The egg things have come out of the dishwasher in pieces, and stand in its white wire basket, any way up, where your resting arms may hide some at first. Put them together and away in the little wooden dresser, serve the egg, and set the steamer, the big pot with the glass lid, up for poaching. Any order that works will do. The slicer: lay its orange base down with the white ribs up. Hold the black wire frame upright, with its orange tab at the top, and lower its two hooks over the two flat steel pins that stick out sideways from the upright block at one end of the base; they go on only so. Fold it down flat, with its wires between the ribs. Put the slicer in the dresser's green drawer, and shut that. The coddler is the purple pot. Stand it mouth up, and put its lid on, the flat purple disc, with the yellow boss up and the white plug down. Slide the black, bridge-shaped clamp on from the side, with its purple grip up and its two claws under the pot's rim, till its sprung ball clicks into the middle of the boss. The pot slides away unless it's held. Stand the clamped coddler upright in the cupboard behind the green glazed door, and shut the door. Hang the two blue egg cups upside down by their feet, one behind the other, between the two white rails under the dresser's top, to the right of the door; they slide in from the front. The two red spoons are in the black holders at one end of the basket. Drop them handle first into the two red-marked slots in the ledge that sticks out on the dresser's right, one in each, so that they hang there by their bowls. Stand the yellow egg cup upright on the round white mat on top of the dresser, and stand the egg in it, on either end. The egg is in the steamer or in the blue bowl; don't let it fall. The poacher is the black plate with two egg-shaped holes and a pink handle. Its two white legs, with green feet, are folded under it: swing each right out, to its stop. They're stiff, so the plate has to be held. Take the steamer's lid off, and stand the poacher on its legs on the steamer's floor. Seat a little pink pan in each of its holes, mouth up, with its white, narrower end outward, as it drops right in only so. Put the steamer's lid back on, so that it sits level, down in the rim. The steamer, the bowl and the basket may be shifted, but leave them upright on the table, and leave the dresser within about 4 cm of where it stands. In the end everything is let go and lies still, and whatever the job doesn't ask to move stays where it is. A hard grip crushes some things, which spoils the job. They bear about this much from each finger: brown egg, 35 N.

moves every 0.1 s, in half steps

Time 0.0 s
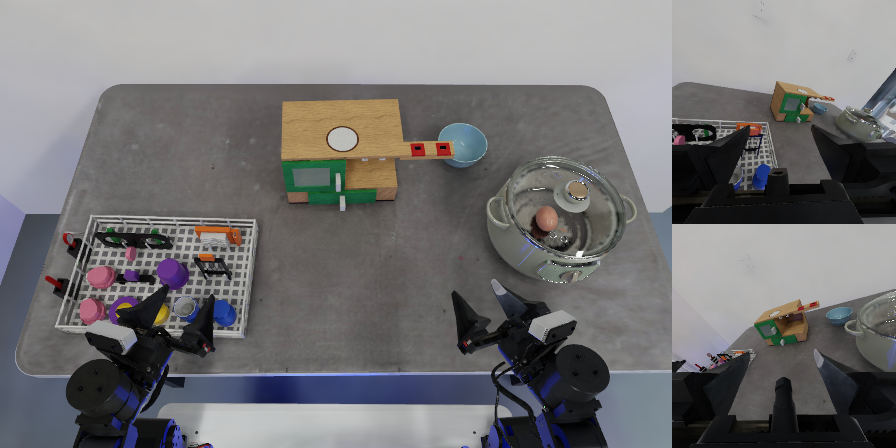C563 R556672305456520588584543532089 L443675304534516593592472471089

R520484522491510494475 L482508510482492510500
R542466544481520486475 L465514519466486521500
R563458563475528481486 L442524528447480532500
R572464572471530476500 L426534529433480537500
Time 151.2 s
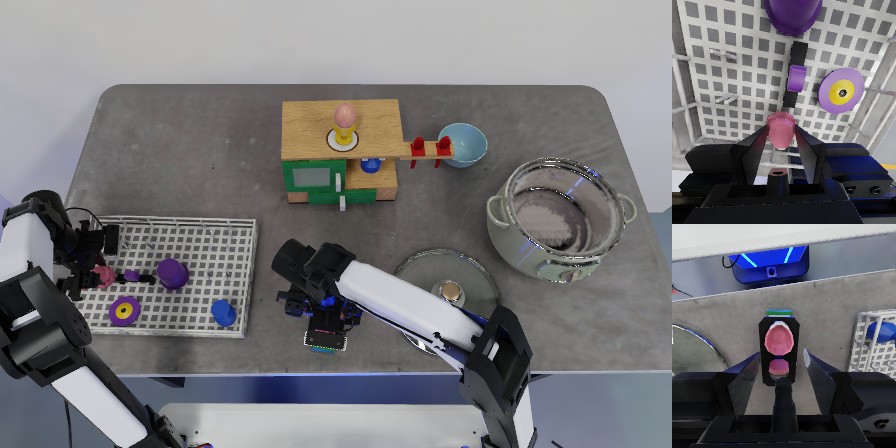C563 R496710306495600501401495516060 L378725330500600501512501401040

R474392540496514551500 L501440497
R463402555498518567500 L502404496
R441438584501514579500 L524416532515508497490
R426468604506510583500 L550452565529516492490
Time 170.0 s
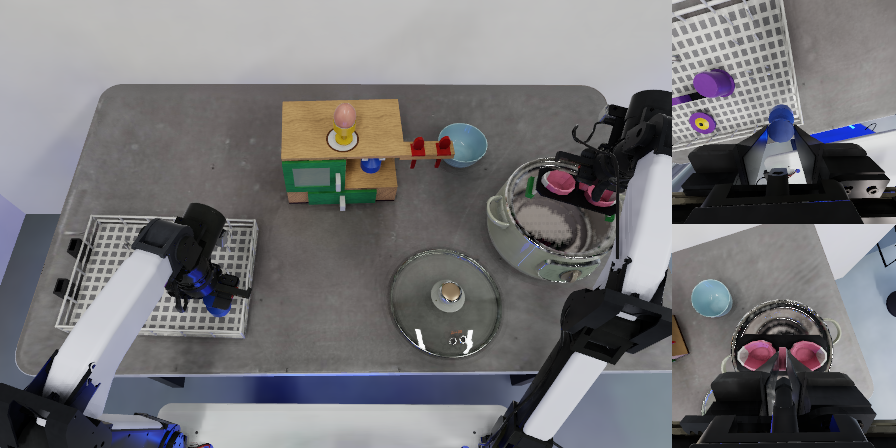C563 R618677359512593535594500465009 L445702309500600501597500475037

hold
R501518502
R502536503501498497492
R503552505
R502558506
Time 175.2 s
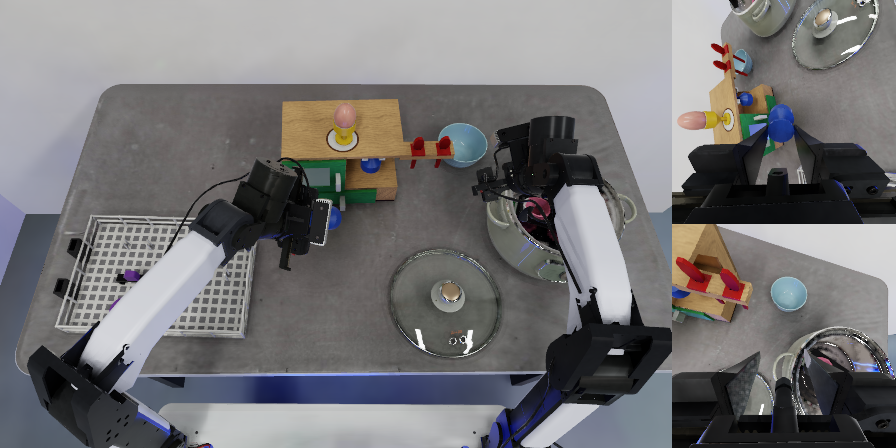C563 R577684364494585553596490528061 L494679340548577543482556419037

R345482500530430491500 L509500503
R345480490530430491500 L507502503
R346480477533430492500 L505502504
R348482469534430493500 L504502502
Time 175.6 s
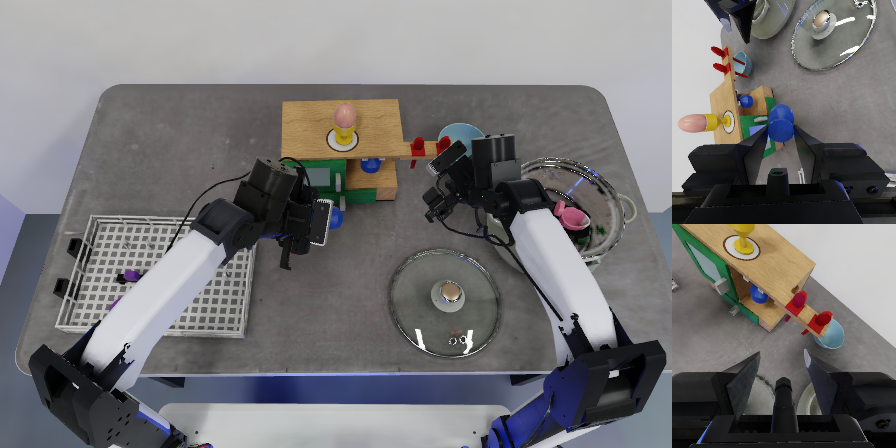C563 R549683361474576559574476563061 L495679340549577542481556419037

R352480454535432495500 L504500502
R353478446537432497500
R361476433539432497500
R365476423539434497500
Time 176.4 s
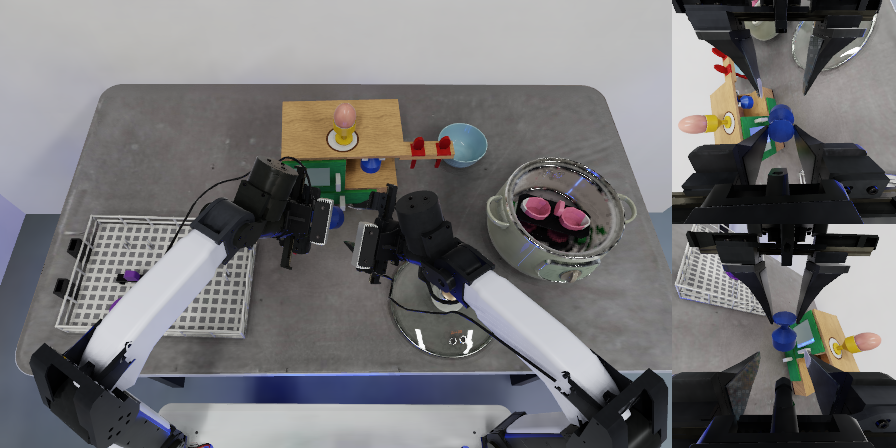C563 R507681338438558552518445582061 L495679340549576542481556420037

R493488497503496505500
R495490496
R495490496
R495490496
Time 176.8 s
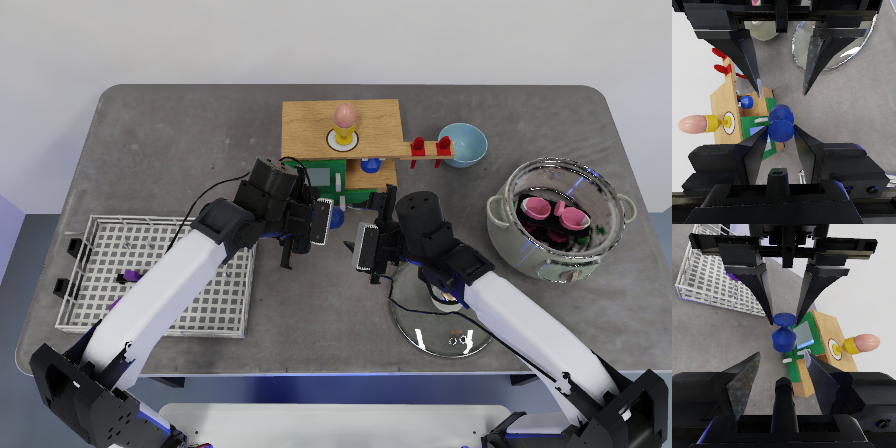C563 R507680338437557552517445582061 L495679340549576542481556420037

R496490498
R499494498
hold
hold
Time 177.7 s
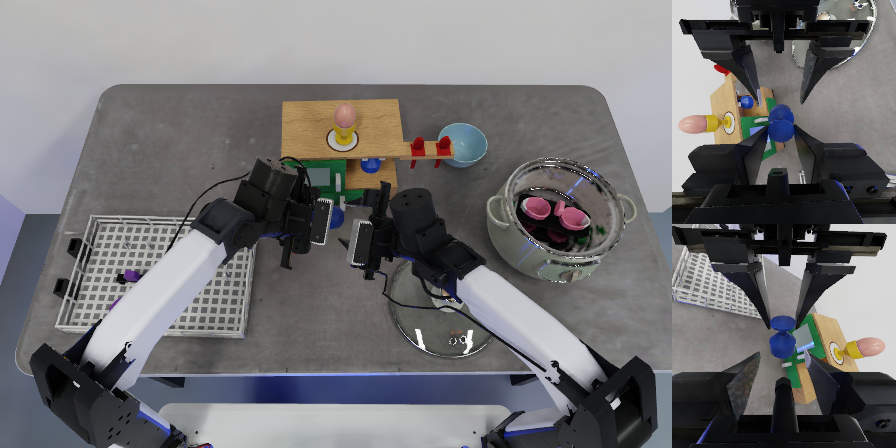C563 R503683341436557551518445582061 L495679340550576542481556420037

R459534536
R472522529
R482514520
R491504511
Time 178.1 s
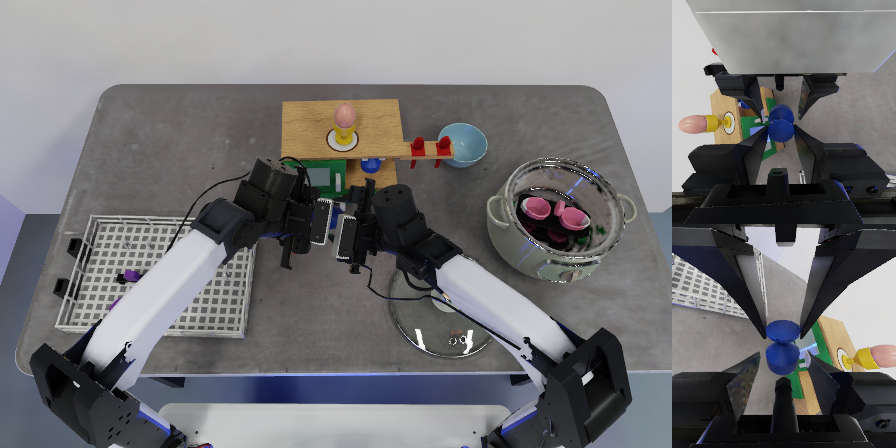C563 R499687345435556551518445582061 L495679340550576542481556420037

R496502505
R499502503502502499460
R499502503502502499460
R499504503500502500460
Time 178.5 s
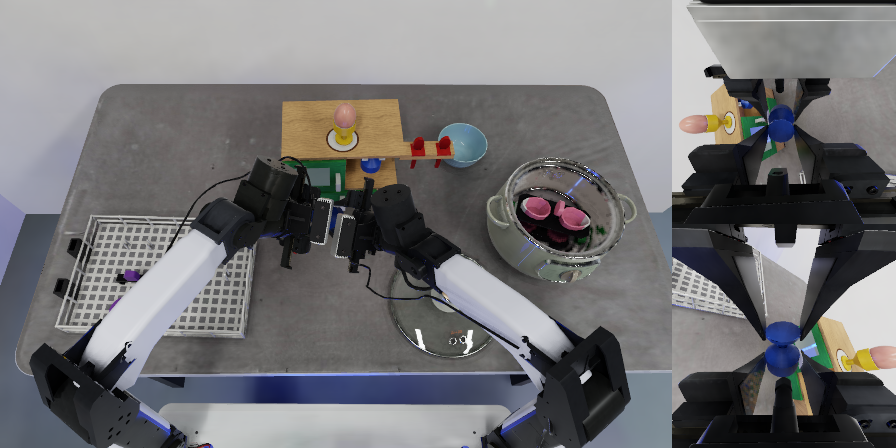C563 R498687345435556552518445582044 L495679341550576542481557420037

R499502503500502500460
R499502503500502500460
R499502503500502500460
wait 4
L502500499500500500516
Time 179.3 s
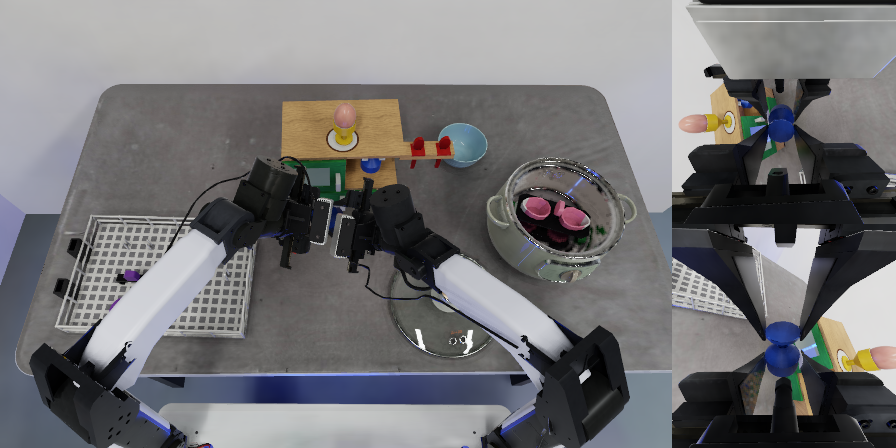C563 R498687345435556552518445582044 L495679341549576542481557420037

L502500499500500500516
L502500499500500500514
hold
hold
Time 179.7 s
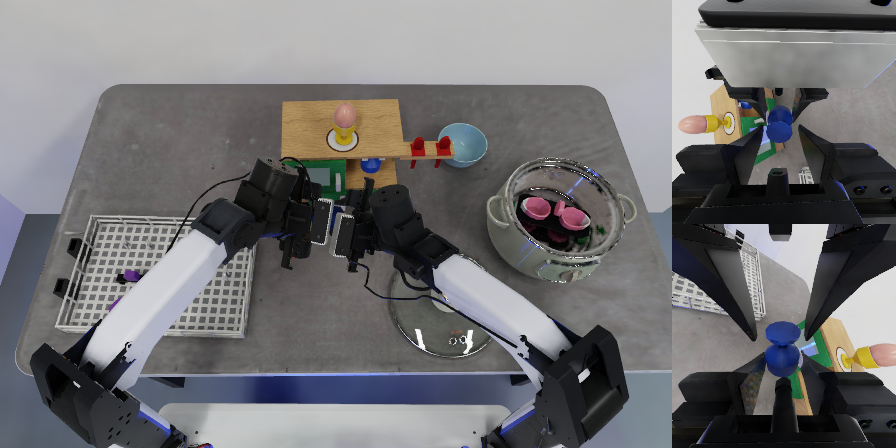C563 R498687346436556553519445581044 L495679340550576542482556419051

hold
hold
L482476488
L466454475
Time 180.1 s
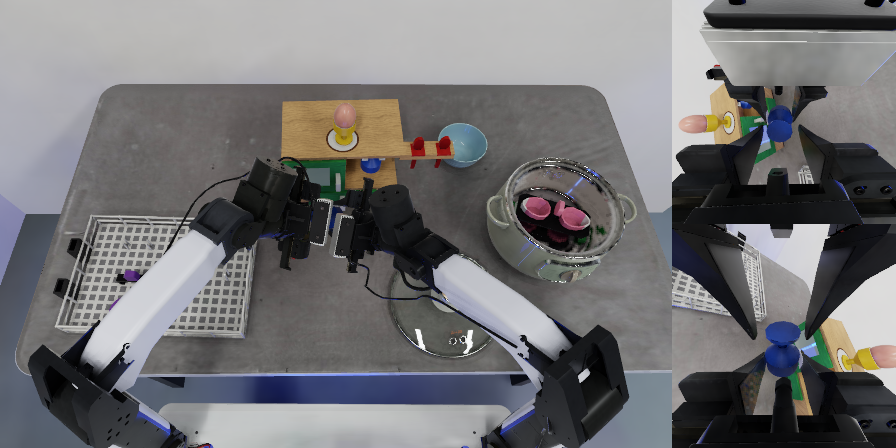C563 R498687346436556552519445581044 L494677339549576542481556419051

R509510516496516505490 L432470486495488506500
R515520533492534510490 L410504504485478510500
R530530554489560520490 L385552521475466517515
R540534565488574528490 L376572527472460519515
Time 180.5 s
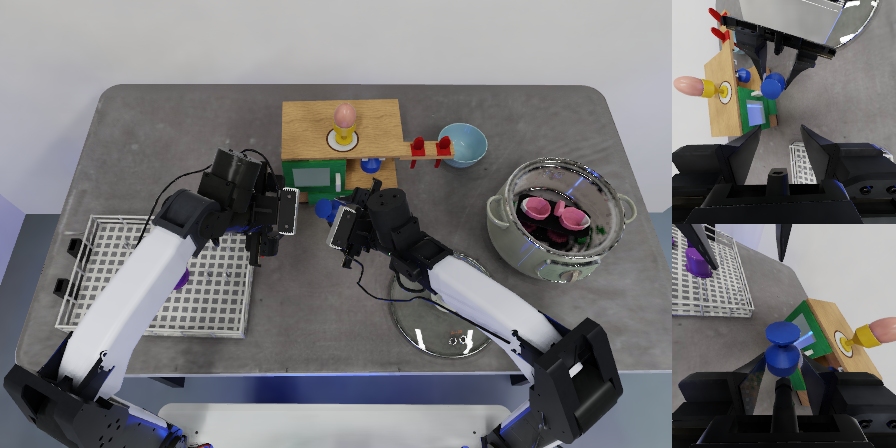C563 R501691352445555564541451577044 L477679341538582542491548413061

R547530568490580538490 L369578522469458519509
R550526562495582545490 L368576513466458518500
R555520555498582550490 L368570499467458515500
R557516548502580552490 L368568489467458515500
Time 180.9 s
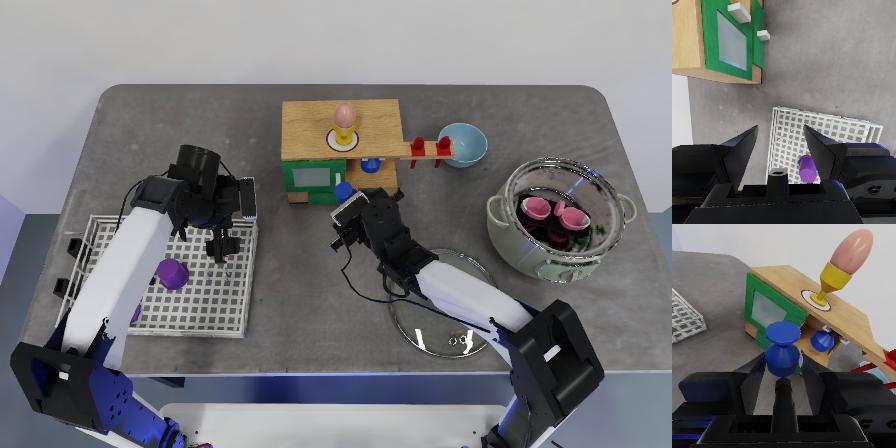C563 R510697362468547583583471548044 L452692344518593532512530405066

R562512537509576555490 L372562476466458514500
R564512529511574555490 L375562470466458514500
R550506519511556544490 L378558457465458512500
R538502513510540532490 L382554448464460511500
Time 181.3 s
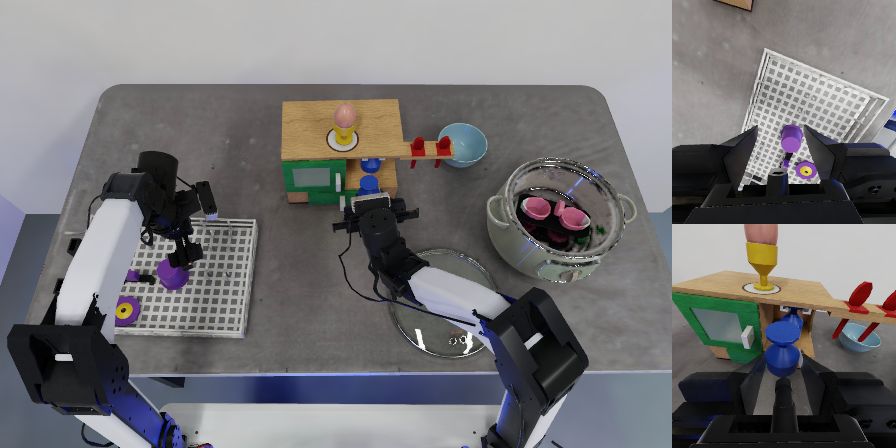C563 R519700366491537593599496511044 L428703339504599515536513408066

R522500507507522517490 L402542446468466507500
R512500504503512508490 L422534450472470505500
R506500501501506502490 L458518468482484502500
R506502501 L483508483491494501500
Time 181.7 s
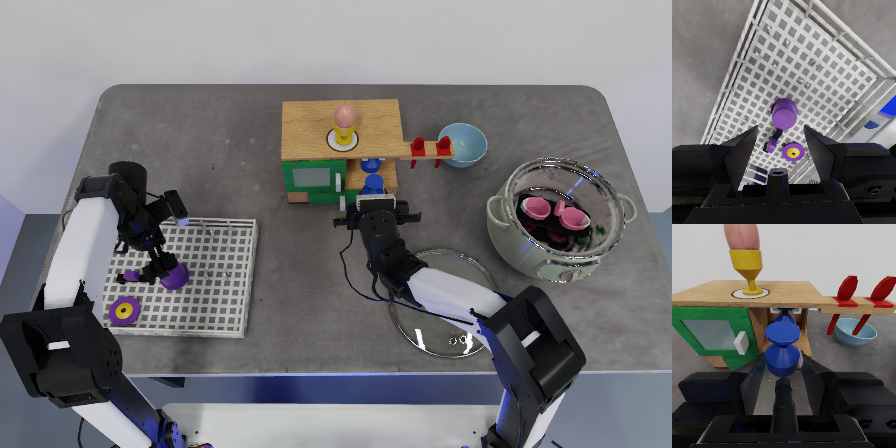C563 R521700367494535594600501506044 L415708333500600503550502413066

R506502501 L499502491
R506502501 L499502491
R506500501 L499502491
L500500493
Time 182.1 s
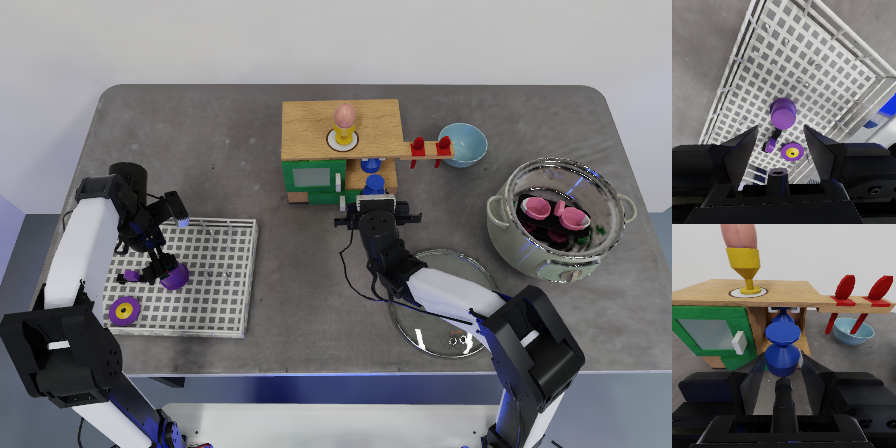C563 R521700367496535594600501504044 L415709332500600502550502413066

L498500494
L499500496
hold
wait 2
R501502519 L499526498
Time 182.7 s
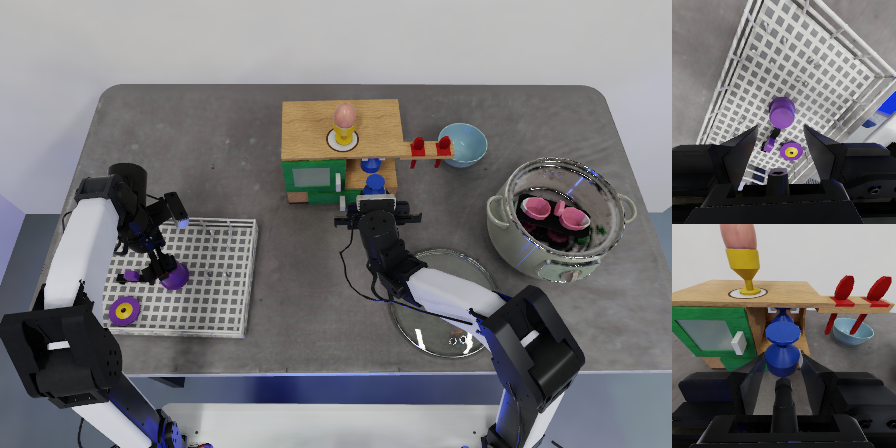C563 R521700367496534594600501504044 L415709331500600501550501414066

R500502539 L499552498
R499502544 L498566501
R500504539501496497490 L497568507
R498504521 L498552508
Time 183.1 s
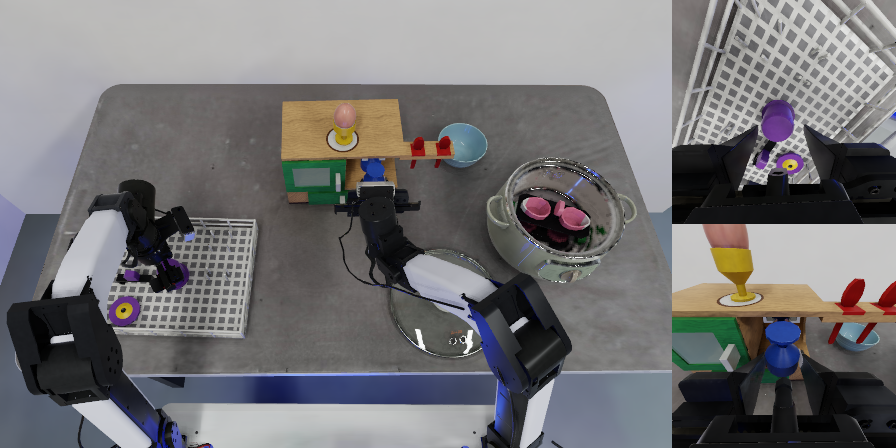C563 R522700374497533594600501503044 L415721330500600500550500414066

R498504508 L498534508
R496498501 L500514507
R496500501 L501508504
L499504503500500500460
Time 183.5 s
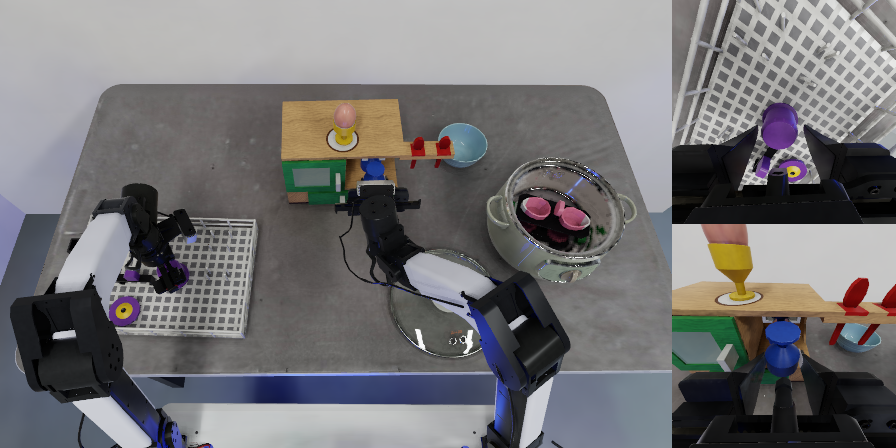C563 R522701375496534594600501504044 L415723331500600501550501414060

L499504503500500500460
L501504502500500500460
L501504502500500500460
L500504500500500500460
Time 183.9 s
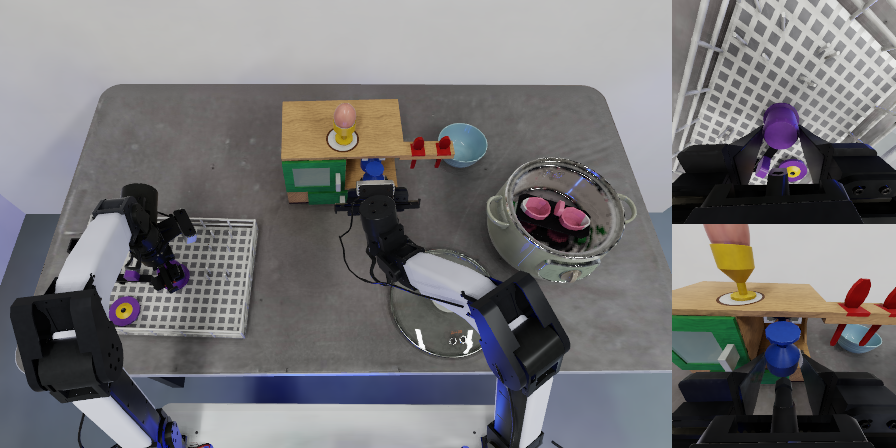C563 R521701375496534594600500505044 L415723331500600502550501414050

L500504500500500500460
L500492500
L500478500
L500438500
L501404497
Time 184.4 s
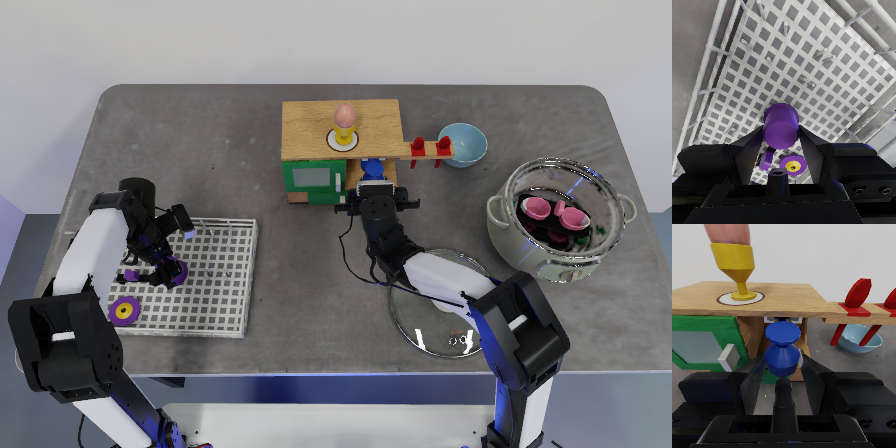C563 R521701375496534594600500505044 L415717332500600502550502414050

L501412494
L500438490
L500472490
L500486493
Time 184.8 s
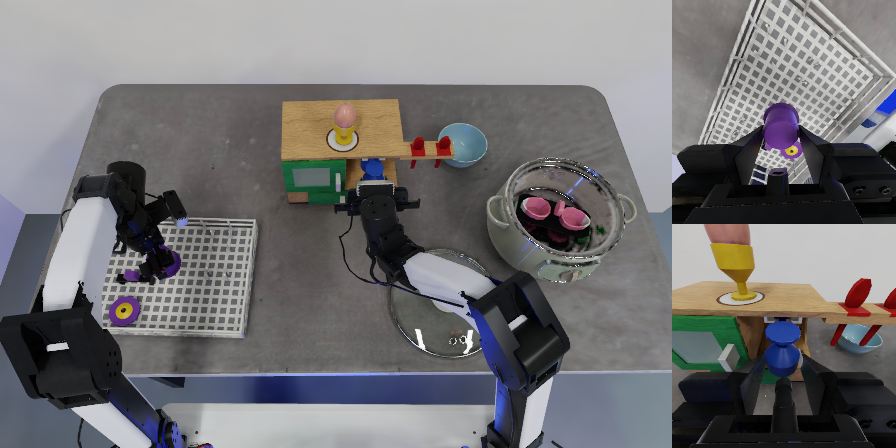C563 R521701375496534594600500505044 L415707332500600502550502414050

L501492494
L499492496
L499492496
L501492497
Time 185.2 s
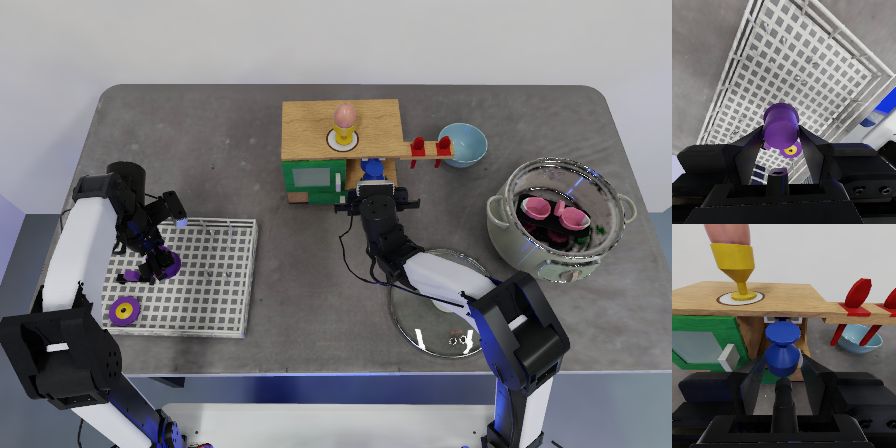C563 R521701375496534594600500505044 L415707331500600501550501414050

L499494498
L500496500
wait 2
R499500506
R501500512
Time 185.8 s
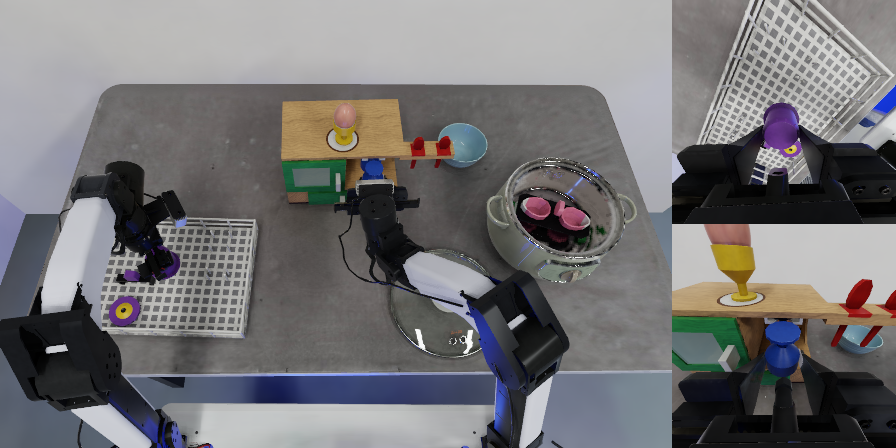C563 R521700376495533594600501505044 L415707331500600502551501414050

R500500510
R502502511
R502502513
R502504513
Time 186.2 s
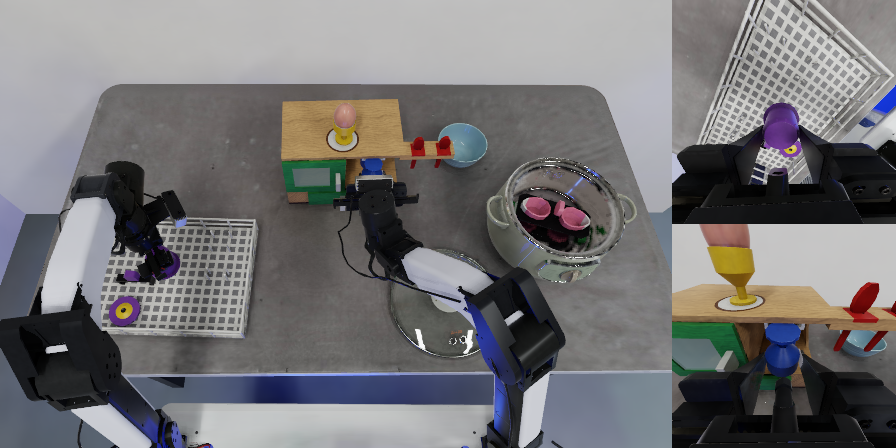C563 R521700378495533594600501505044 L415707331500600502551501414050

R504504512
R502502513
R502502513
R502504513
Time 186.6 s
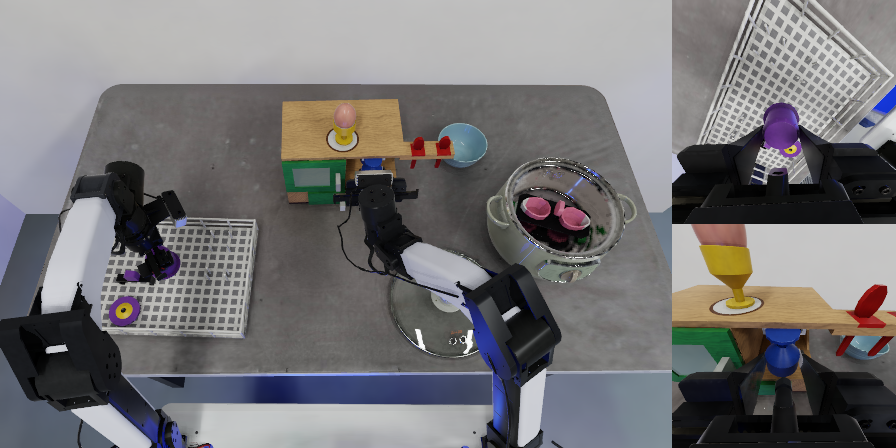C563 R521700380495533594600501505044 L415707331500600502551501414050

R502504513
R504504509
R502504503
hold
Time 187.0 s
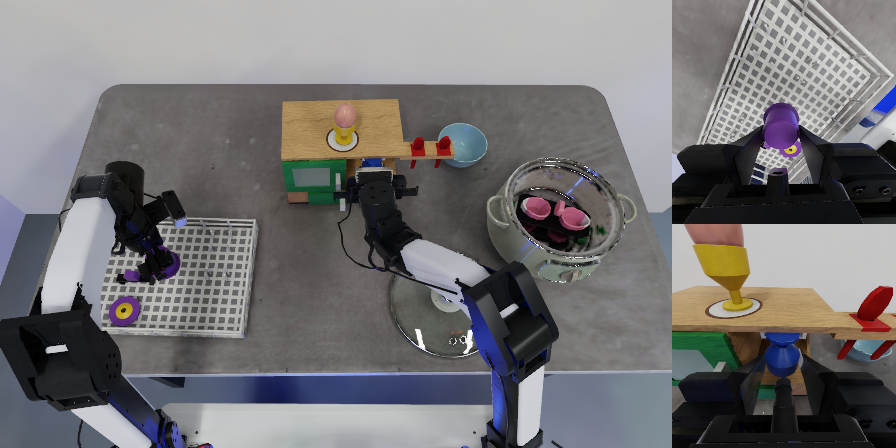C563 R521700382495533594600501505044 L415707331500600502551501414050

hold
hold
hold
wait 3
R500500510
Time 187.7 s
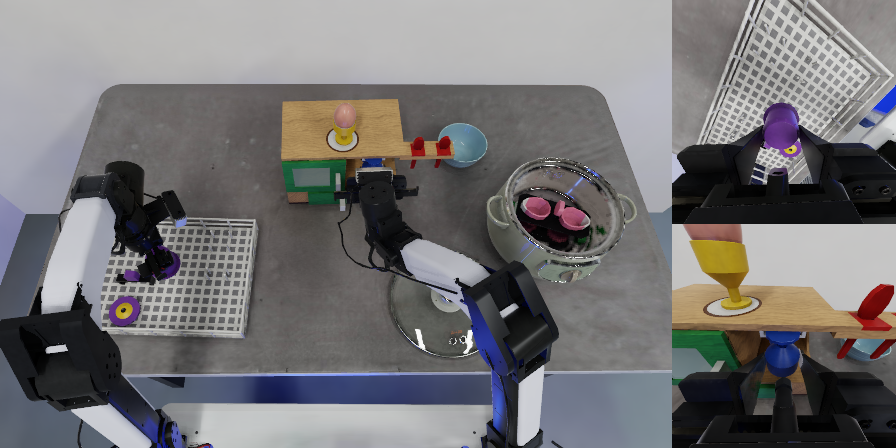C563 R521700382495534594600500505044 L415707331500600502551501414050

R498500521
R500500524
R500502524
R500500514
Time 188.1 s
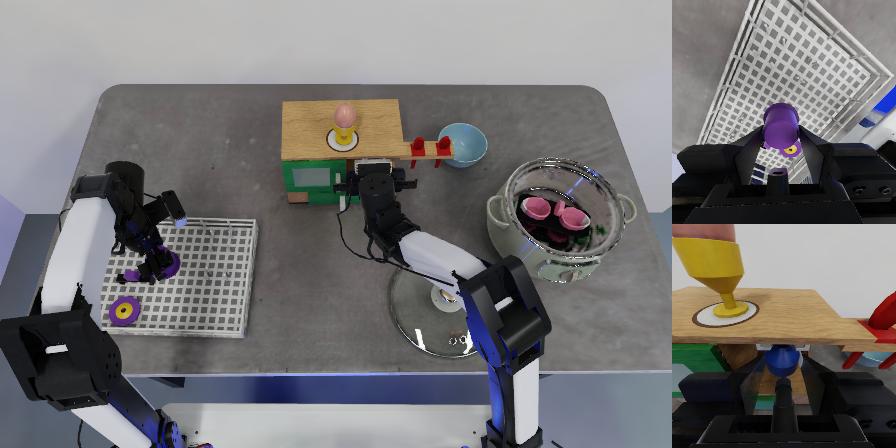C563 R521700387496533594600500504044 L415707331500600502550501414050

R501502504
hold
hold
R500500500501500502514
